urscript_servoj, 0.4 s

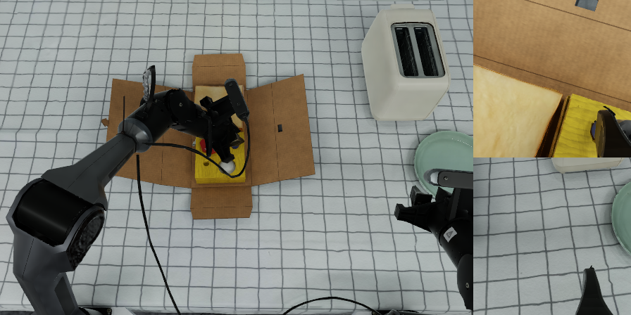R joints -6 40 -34 1 42 0, 217 -317 192, 71 -7 -70, -9 -100 1, 35. L joints -25 112 -81 -36 44 65, 378 15 85, 17 -52 -84, -94 -34 3, 18. Camera -2 7 857, 39 1 -92, 1 -100 0
servoj([-0.1033, 0.6910, -0.5923, 0.0223, 0.7414, 0.0063]) # right
rq_move(164) # right
servoj([-0.4438, 1.9530, -1.4077, -0.6363, 0.7604, 1.1424]) # left
rq_move(210) # left

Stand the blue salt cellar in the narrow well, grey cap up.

rq_move(162) # right
servoj([-0.4426, 1.9984, -1.3766, -0.6808, 0.7092, 1.2040]) # left
rq_move(255) # left
